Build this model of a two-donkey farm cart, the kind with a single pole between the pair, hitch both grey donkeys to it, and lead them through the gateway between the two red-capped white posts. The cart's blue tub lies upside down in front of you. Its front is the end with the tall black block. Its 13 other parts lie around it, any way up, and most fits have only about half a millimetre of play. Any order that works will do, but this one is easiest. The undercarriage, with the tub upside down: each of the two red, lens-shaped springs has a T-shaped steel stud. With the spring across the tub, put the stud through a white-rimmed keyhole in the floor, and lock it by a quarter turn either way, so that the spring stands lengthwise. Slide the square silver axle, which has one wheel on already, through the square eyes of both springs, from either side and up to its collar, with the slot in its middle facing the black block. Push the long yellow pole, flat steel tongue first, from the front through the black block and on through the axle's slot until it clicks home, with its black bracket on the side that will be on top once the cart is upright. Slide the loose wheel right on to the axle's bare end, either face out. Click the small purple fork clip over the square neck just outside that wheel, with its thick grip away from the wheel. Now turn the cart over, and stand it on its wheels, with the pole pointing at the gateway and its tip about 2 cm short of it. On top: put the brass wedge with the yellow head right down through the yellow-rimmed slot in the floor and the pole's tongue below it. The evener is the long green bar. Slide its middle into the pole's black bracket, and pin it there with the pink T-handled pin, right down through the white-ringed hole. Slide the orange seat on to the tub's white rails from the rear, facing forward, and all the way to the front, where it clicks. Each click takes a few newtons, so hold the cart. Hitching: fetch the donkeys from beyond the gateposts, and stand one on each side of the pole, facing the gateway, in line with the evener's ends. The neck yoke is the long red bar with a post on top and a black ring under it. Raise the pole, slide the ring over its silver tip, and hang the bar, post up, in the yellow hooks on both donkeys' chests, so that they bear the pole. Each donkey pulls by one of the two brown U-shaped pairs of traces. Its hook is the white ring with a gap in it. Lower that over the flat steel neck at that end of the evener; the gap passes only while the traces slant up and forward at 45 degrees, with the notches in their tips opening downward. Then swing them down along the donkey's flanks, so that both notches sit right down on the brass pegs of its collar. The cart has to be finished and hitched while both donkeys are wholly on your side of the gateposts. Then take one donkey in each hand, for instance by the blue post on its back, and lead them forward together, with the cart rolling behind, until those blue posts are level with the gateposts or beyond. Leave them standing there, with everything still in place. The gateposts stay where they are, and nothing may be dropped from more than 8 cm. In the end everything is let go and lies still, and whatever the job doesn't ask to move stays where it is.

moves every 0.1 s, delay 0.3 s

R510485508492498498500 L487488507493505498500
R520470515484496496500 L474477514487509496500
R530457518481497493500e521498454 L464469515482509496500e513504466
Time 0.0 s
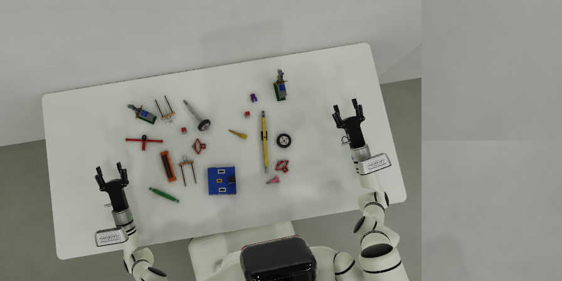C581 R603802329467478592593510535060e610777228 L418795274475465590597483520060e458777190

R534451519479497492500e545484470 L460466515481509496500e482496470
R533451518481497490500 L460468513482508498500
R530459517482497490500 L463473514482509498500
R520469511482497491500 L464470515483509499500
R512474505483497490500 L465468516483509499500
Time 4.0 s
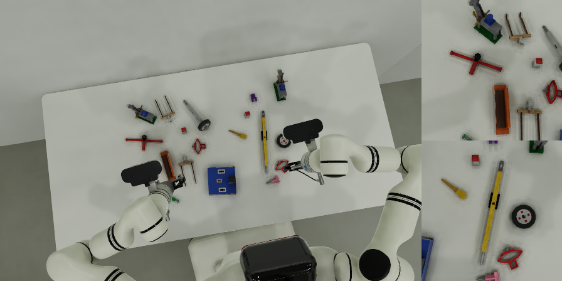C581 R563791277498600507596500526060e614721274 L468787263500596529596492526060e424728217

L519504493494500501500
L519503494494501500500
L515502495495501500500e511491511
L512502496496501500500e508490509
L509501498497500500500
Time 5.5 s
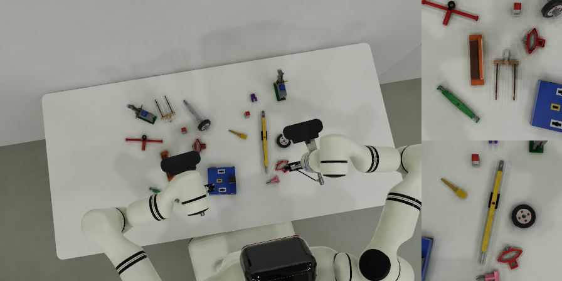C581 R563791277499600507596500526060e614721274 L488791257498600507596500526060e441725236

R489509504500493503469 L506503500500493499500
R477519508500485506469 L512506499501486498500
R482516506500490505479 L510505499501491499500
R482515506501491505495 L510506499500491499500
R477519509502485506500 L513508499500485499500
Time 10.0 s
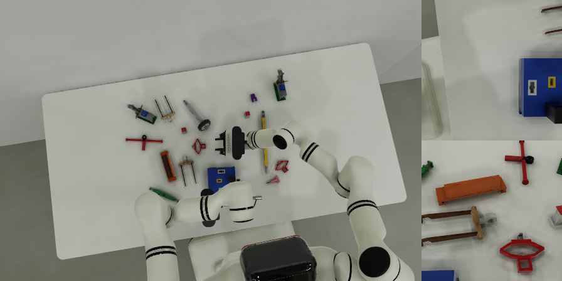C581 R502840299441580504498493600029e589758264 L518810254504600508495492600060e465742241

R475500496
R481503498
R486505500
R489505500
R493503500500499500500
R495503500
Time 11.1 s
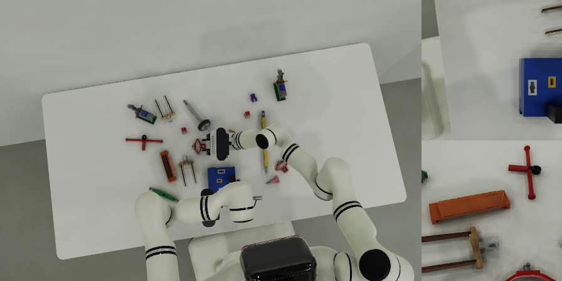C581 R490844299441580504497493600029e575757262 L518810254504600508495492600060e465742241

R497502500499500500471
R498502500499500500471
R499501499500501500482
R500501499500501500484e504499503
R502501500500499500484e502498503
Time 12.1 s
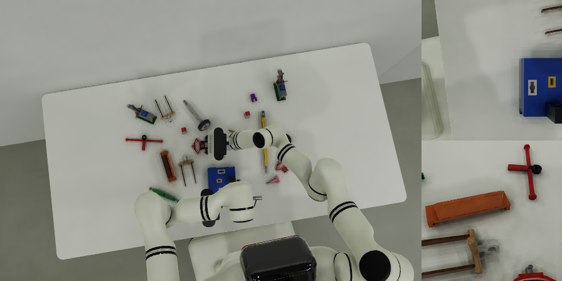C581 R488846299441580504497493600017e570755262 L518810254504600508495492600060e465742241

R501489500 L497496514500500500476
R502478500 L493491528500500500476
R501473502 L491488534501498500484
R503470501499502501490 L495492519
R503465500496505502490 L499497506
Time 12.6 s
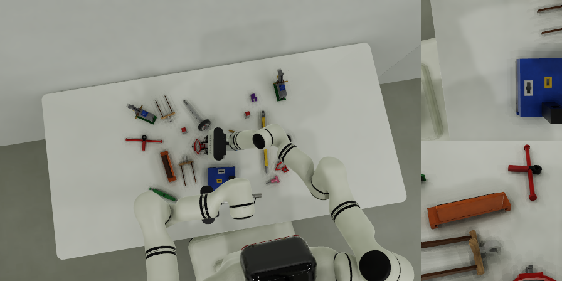C581 R489843298441581503498494600017e573755263 L518809258504600508496493600045e465741241

R503472501496503501490
R505481501493506501490
R506484499488512503490
R507485499486514503490 L498506509495500502500
R509488498486513502490 L497513517491500505500
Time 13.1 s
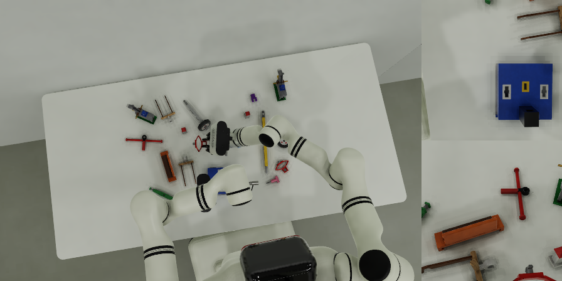C581 R491830298440580502505501600017e583750269 L516806264504600509494492599036e464737242

R507487498486513502490 L499509512494499503500
R508488498486513502490 L503502502
R508487499486513502490
R508487498485513502490
R507487499486513502490
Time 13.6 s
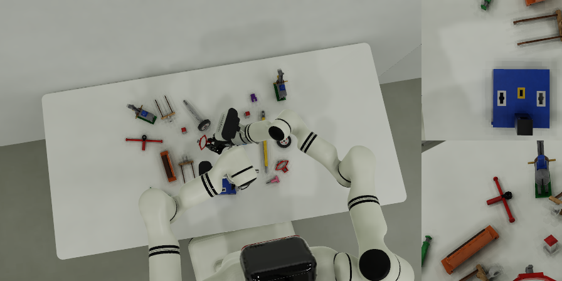C581 R495823297438578497528526592017e588749270 L515810269500600501494499600036e469736244

R507487498486513501490
R508487498485512501490
R508487499485512501490
R508488500485513500490
R508487499486512500490
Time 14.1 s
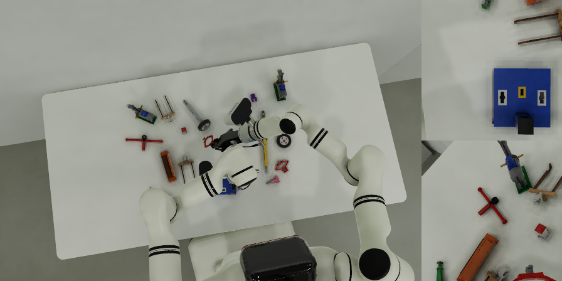C581 R499817296435576491548549573017e593748271 L515810269500600500494500600036e469736244

R508487498485512500490
R508487498485512500490
R508487499485512500490
R508487499485512500490
R508488499485512499490
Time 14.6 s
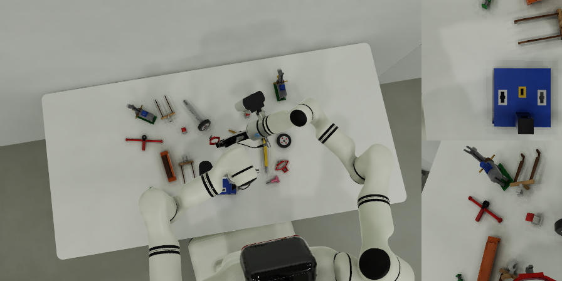C581 R504812295433573486562565544017e597746272 L515810269500600500494500600036e469736244

R508488499485512499490
R508487499484512499490
R508487499484512499490
R508487499485511499490
R508487499485511498490
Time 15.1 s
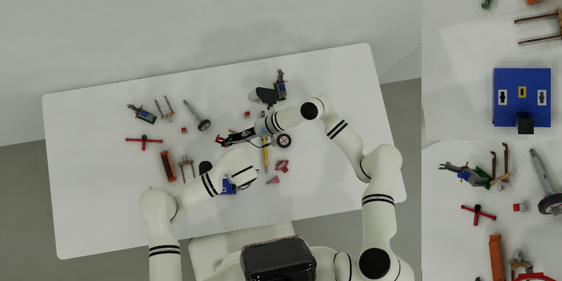C581 R508806294431570481570571509017e600744272 L515810269500600500494500600036e469736244

R508488499484511498490
R507487499484511498490
R507487499484511498490
R507486499485510498490
R504491500492506499490
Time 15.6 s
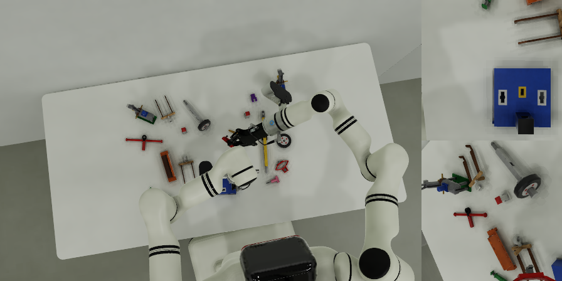C581 R513801293429566475571565473017e603742272 L515810269500600500494500600036e469736244

R503492500493505499490
R504491499490506498490
R505491500490506498490 Le498495501
R501493500495503500490 Le498495501
R501494500496503500490
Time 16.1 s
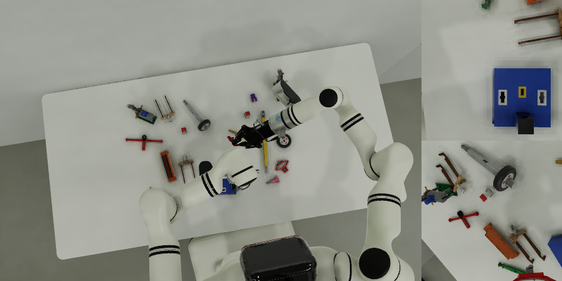C581 R516796292428564471568554450017e604740273 L515810269500600500494500600036e469736244

R502493500493505499490
R504493499492505498490
R504493499492505498490
R501494500496503499490
R499497501
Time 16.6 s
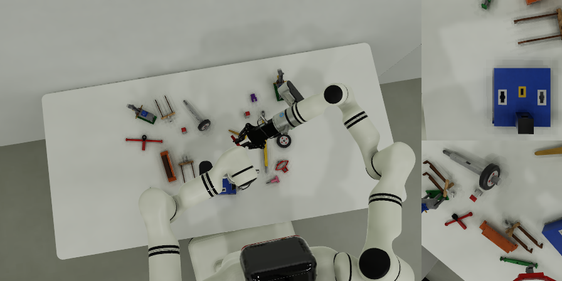C581 R518794292428562469564544438017e605739273 L515809269500600500495500600036e469735244

R498498500
R499499500
hold
hold
hold
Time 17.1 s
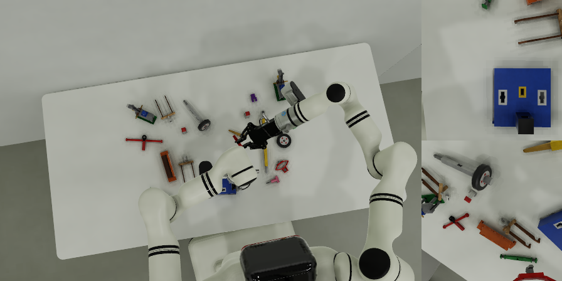C581 R519792292428561468563540433017e605738273 L515810269500600500494500600036e469735244

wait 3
L499515498
L498530497
L499527496
L500526498
L500527499
L500525497
L501520498
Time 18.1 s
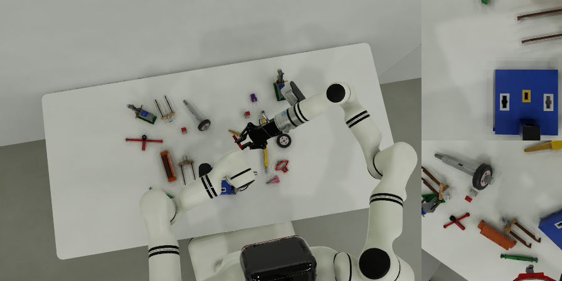C581 R519792292428561469563540433017e606738273 L514819268500600501494499600036e468739242

L501517499
L501515499
L501511499
L500509499e502497502
L500508499e502496502
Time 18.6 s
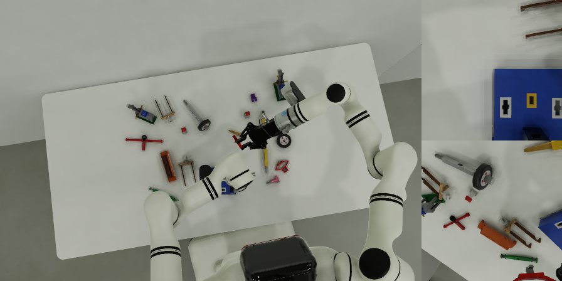C581 R519792292428561469563540433017e606738273 L514829268500600501494499600036e469744240

L500506501
L500506500
L500507499
L500507499
L500504499499500501464
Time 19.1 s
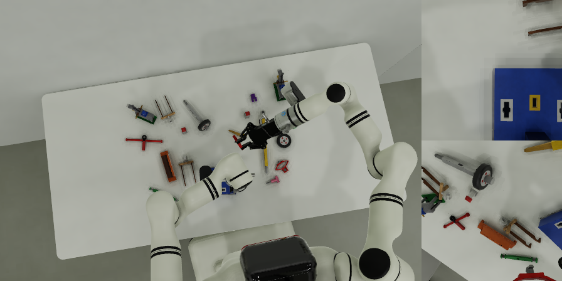C581 R519792292428561469563540433017e606738273 L514833268500600500494500600036e470744240

L500502499499500501464e503497502
L501500499500501500477
L502500500500501499479
L501500500500500500479
L500500500500499500479
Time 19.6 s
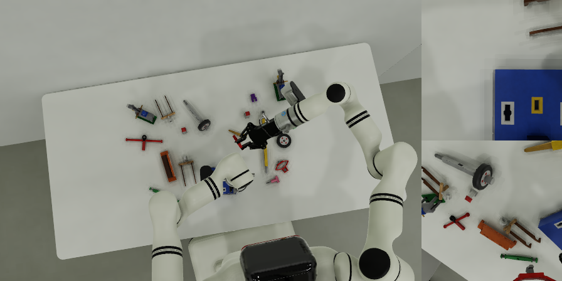C581 R519792292428561469563540433017e606738273 L514835268499600500494500600022e471745240

hold
hold
hold
hold
R487494494 L499488500500502500490
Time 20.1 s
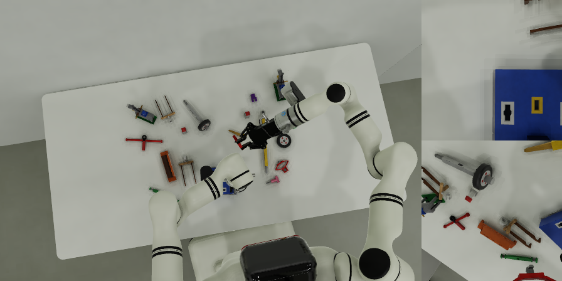C581 R519792292428561469563540433017e605738273 L514835268499600500494500600022e470744241

R474488488 L498476501501505500490
R476489488 L497476502501504501490
R487503497 L494483503502510501490
R494515504 L493486502503517501490
R497512503 L490488503503519502490
R499503499 L489490502503519502490
L490491503504518503490
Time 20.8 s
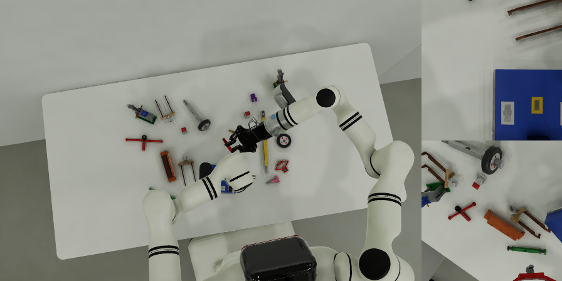C581 R511790289427561469562540433017e603738274 L514826268499600502508498600022e467740242

L490491503503518503490
L490490503503519503490
L489490503503519503490
L490491503503519503490
L490491503503518504490
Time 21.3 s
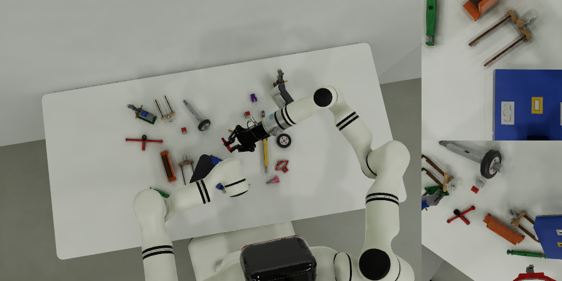C581 R510792290427561469562540433017e602739274 L509821269498600508542493590022e462735243

L491491503503518504490
L491490503503519504490e491495499
L490490503503519504490e491496498
L490490503503518504490
L490491503503518505490
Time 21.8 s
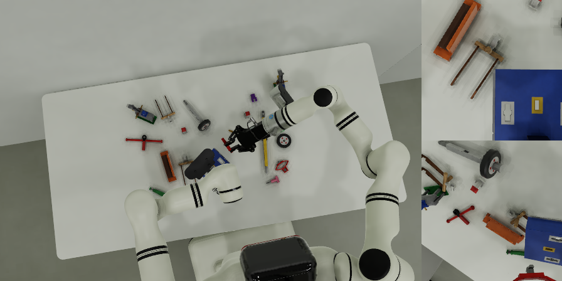C581 R510792290427561469563540433017e602739274 L505816270496599514572493569022e458731243

L491491504503518505490
L495491505503519505490
L497492505503519506490
L500493505503518506490
L503494506503518505490
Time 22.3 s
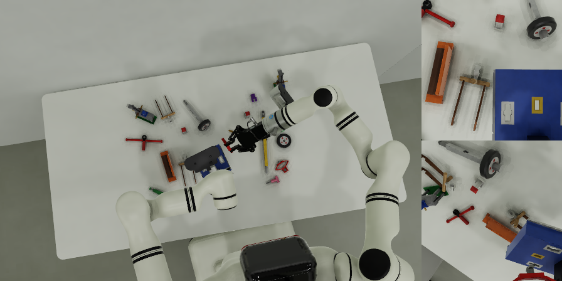C581 R510792290427561469563540433017e602739274 L501812271494598521592497540022e454727242

L504494507502518506490e505498502
L503494507502518506490e506499502
L505495506502518506490
L504495505503519507490
L505494506503519507490
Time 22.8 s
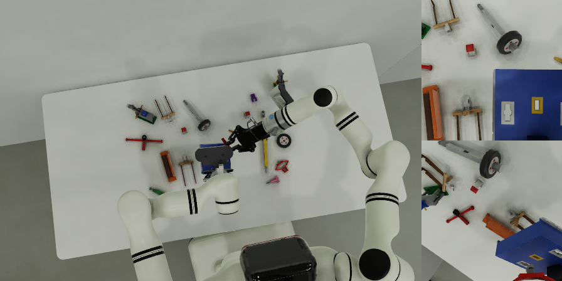C581 R510792290427561469563540433017e602739274 L501809273492596526599505510022e455724243

L505494506502518507490
L504494507502518508490
L503494506502518508490
L504494505502518508490
L504494506502518508490e507498502
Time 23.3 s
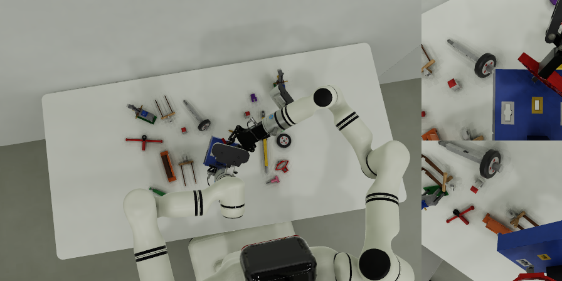C581 R510792290427561469563540433017e602739274 L504806277491594533595519473022e459721245

L504495506502516508490e506499501
L504496505502514507490
L503497504501511505490
L503496504501511505490
L502495504501513507490
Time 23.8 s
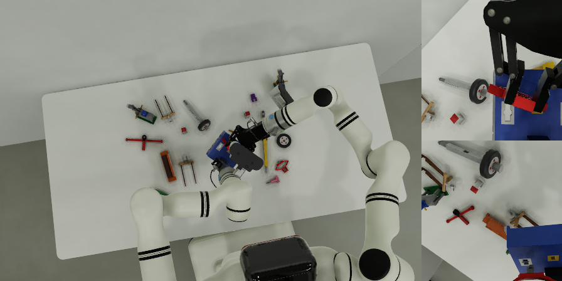C581 R510792290427561469563540433017e602739274 L506803279489591539578532446022e462719246

L502496504501511506490
L501498502501504503490
hold
hold
hold
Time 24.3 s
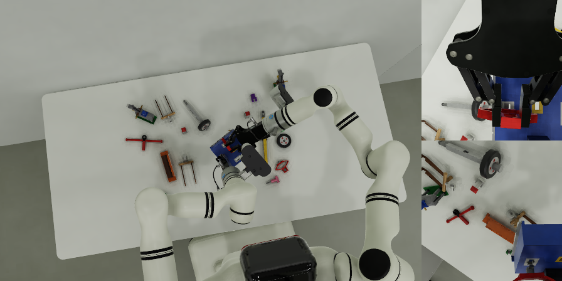C581 R510792290428561469563540433017e602738274 L507802281488590542563540433022e465716246

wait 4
R499501499499498500490
R498501498499497500490
R496501499
R497502500
R499504501
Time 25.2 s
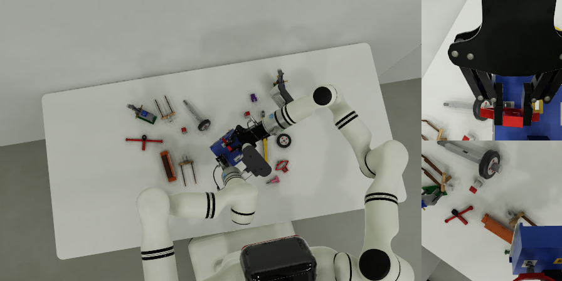C581 R510792290428561467564540434017e600738274 L507802281488590543563540433022e465716246

R499504501
R499504501
R498504501
R499505502
R499506503
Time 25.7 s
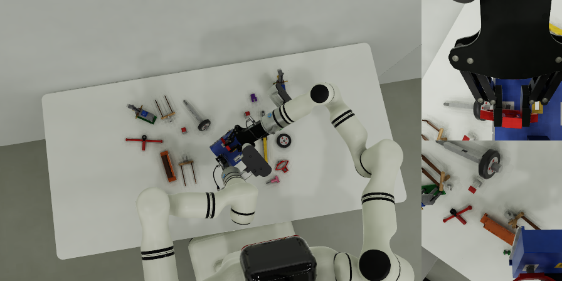C581 R510794290428561466565539435017e598738274 L507802281488590543563540433022e465716246

R500505503
R500504503 L502500501
R500503503
R500503503
R500503503
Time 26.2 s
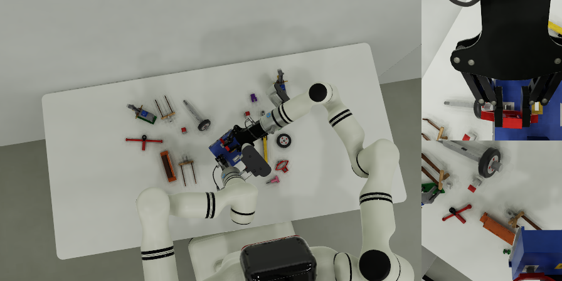C581 R509795290428560465565539435017e596739275 L507802281487590543563541433022e465716246

R500503503
R500503502
R500503502
R500503502
R501502502
R501502502
R501501502
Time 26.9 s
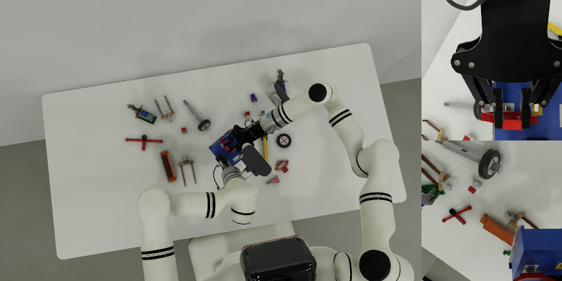C581 R509795290428561466565539435017e596739275 L507802281488590543563541433022e465716246

R500501502
R500501502
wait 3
R501496500
R502492499
R503488497
R502486495 L498501498
R501490494 L498500500
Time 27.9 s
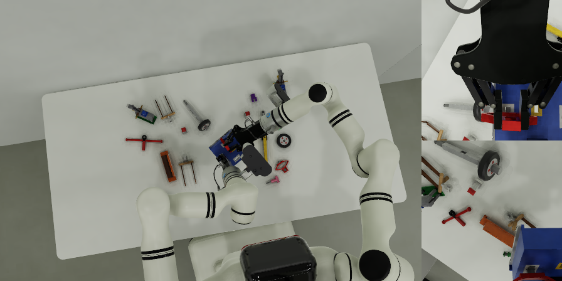C581 R509795290429561466565539434017e596739274 L508802281488589543563540433022e465716246

R500494495
R499496496
R499496495
R499496495
R499496495
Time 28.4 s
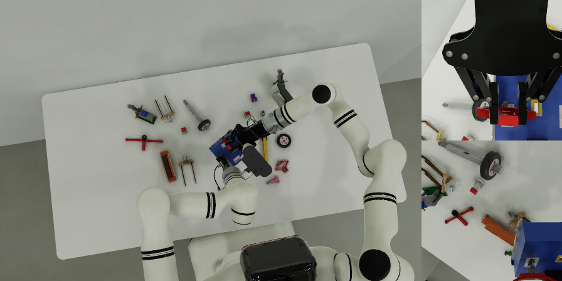C581 R511792291429562468564539434017e599738275 L507802281488590543562540433022e465716246

R499497497
R499498498
R499499498
hold
hold
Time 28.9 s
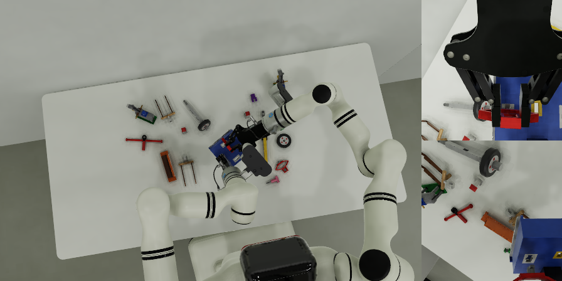C581 R510792290428561467564539434017e599738275 L507802281488590543563540433022e465716246

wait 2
R500501500498498501490
R500502501496497503490
R498502501496497504490
R498502501496496504490
R498500500497498502490
